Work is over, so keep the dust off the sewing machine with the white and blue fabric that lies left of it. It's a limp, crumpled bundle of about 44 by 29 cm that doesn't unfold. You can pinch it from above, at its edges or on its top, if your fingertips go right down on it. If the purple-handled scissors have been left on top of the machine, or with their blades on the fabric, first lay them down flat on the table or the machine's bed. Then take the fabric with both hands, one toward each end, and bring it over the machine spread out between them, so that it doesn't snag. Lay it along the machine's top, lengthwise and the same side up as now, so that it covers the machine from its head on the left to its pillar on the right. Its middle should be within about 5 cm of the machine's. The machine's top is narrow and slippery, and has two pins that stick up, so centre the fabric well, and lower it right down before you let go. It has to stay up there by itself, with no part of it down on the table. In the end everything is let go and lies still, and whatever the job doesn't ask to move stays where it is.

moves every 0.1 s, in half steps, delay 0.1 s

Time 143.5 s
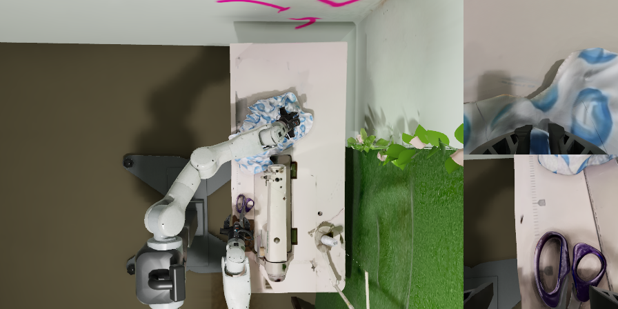C592 R510967164504582557600501492059e508889053 L583986281557572539535521409010e476920228

L501504496
L501502496
hold
hold
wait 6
L485500516498492498490
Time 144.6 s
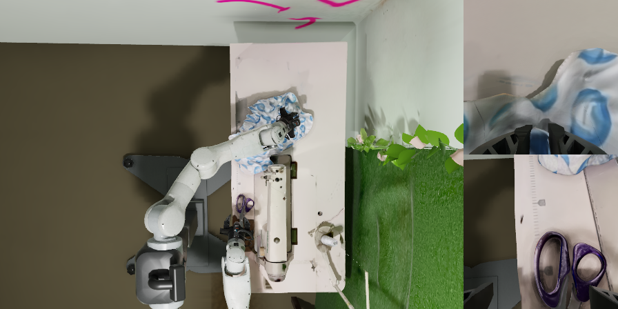C592 R510967164504582557600501492059e508889053 L583986281557572539535521409010e476920228

L472500530496484497490
L462500544496478499490
L459498548496478499490
L459496546496478499490
L457496547496478501490
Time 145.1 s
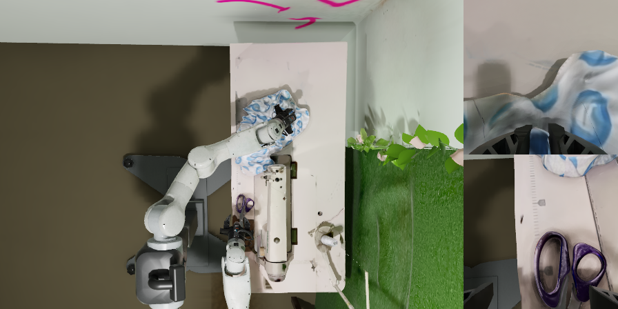C592 R510967164504582557600501492059e508889053 L576986287552574543549516414010e473921229

L458496543494478499490
L456496545494476499490
L454498543494478501490
L455498539494478501490
L453498536493476503490
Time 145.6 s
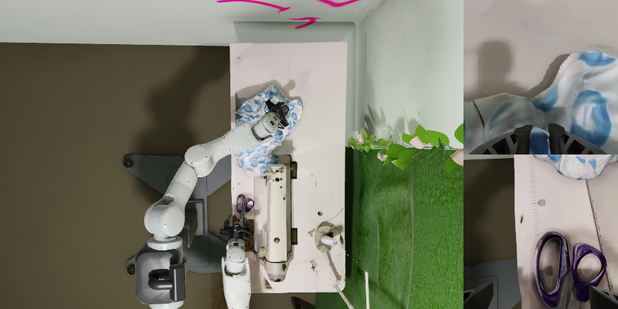C592 R510967164504582557600501492059e508889053 L567987295544577546564509424010e471921230

L456498531491478503490
L459500523489480502490
L458502519489482504490
L461502512491484506490
L466502508491484506490
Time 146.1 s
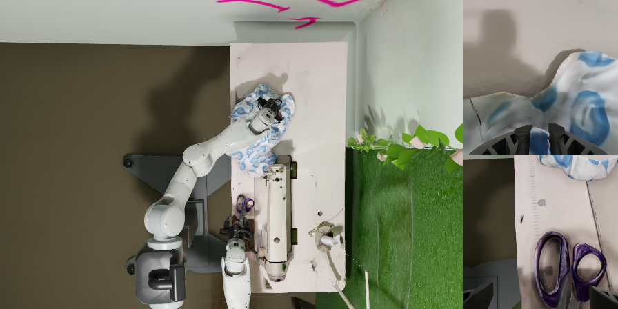C592 R510967164504582557600501492059e508889053 L557988298533583544575505434010e469922230

L474500499491488505490
L477500494491490503490
L479502490491492503490
L480504488491494505490e490494508
L484502487491494505490e492490511
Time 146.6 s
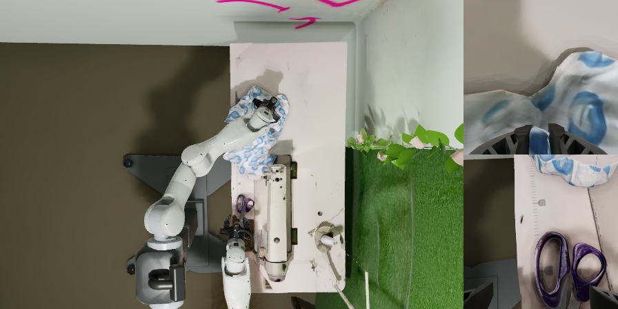C592 R510967164504582557600501492059e508889053 L551989295527588538580501440010e468923230

L483500493495496505490
L489498496
L492496501498496502490
L495496505
L499496506e497492506
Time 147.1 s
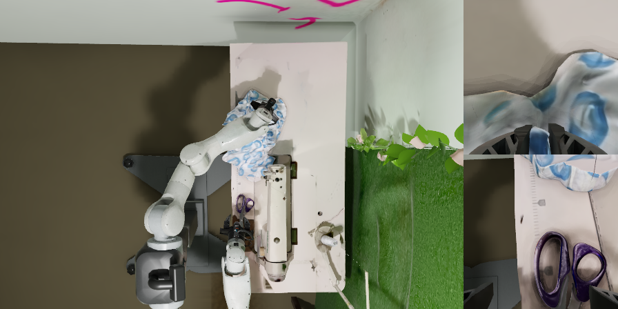C592 R510967164504582557600501492059e508889053 L549990293524591535581501442010e467922231

L499494506e495492507
L496494510
L499494508
L499496506
L499498504
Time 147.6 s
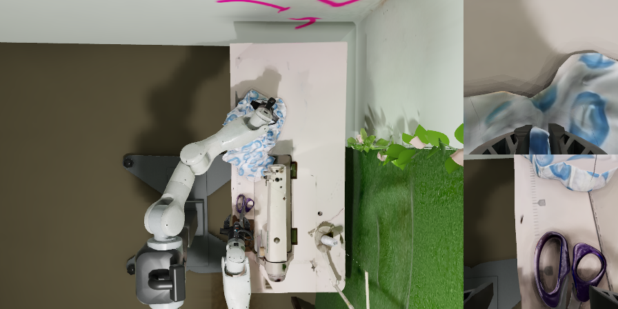C592 R510967164504582557600501492059e508889053 L549990293524590536581501442010e467921232

hold
hold
hold
hold
hold
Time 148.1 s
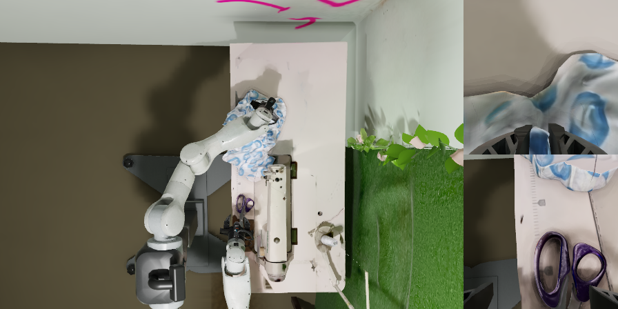C592 R510967164504582557600501492059e508889053 L549990293524590536582501442010e467921232

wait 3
L500500500500500500514
L500500500500500500512
L500500500500500500509
hold
hold
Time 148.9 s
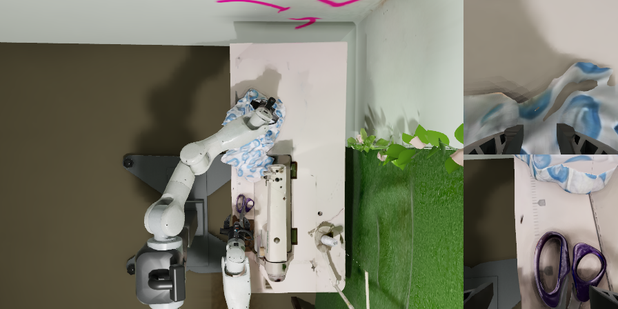C592 R510967164504582557600501492059e508889053 L549990293524590536582501442021e467921232

hold
L498496498500500500523
L498492498500500500523
L493470493502500500522
L486450485500500500511
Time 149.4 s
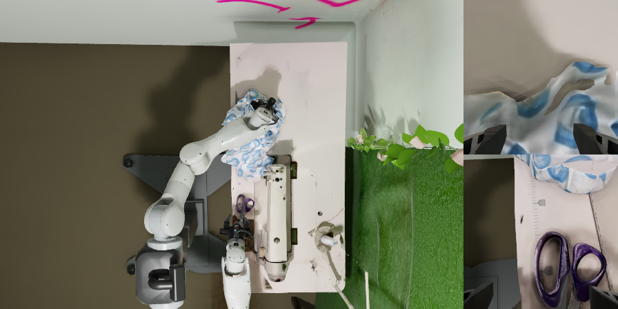C592 R510967164504582557600501492059e508889053 L548987292523590536582502443048e465920233

L487436481502510502511e458478529
L487432481505520507507e459462535
L489450492511540518500
L497470495512558524500
R501502506500502500500 L500478498514566527500
